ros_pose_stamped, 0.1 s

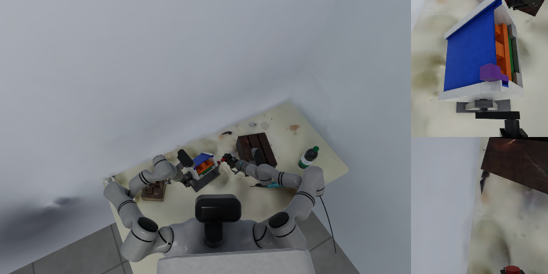R 463 -109 116, 62 44 -64, -52 -37 -76, 18. L 321 107 153, 18 -25 -95, -81 -58 0, 18. Camera -146 48 1287, 54 -4 -84, -4 -100 2
right_pose: {position: {x: 0.4634, y: -0.1093, z: 0.1164}, orientation: {x: -0.806, y: 0.415, z: -0.193, w: 0.375}}
right_gripper: {position: 0.0176}
left_pose: {position: {x: 0.3208, y: 0.1072, z: 0.1529}, orientation: {x: 0.879, y: -0.450, z: 0.138, w: 0.072}}
left_gripper: {position: 0.0182}

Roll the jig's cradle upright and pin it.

right_pose: {position: {x: 0.4635, y: -0.1094, z: 0.1164}, orientation: {x: -0.806, y: 0.415, z: -0.193, w: 0.375}}
right_gripper: {position: 0.0000}
left_pose: {position: {x: 0.3144, y: 0.1026, z: 0.1439}, orientation: {x: 0.879, y: -0.452, z: 0.138, w: 0.072}}
left_gripper: {position: 0.0000}
